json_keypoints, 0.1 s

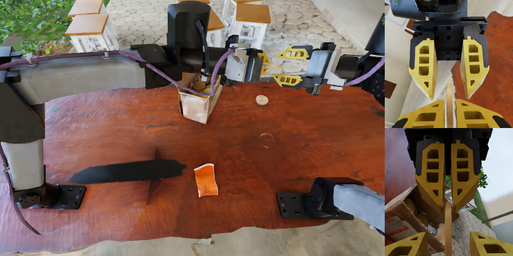R 246 -240 306, 33 93 -15, 56 -6 82, 31. L 239 -200 313, 3 -99 -11, -56 7 -82, 5. Camera -91 -58 552, 55 4 -84, 4 -100 -2
{"right": {"points": [205.9, -351.6, 323.9, 231.3, -238.2, 284.5, 260.1, -241.5, 326.7]}, "left": {"points": [235.2, -81.0, 326.1, 232.3, -199.4, 302.9, 246.1, -201.1, 323.1]}}

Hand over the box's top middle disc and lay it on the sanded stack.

{"right": {"points": [206.1, -351.5, 324.1, 232.8, -238.4, 286.4, 259.0, -241.4, 324.8]}, "left": {"points": [235.2, -81.0, 326.0, 233.2, -199.5, 304.1, 245.2, -201.0, 321.7]}}
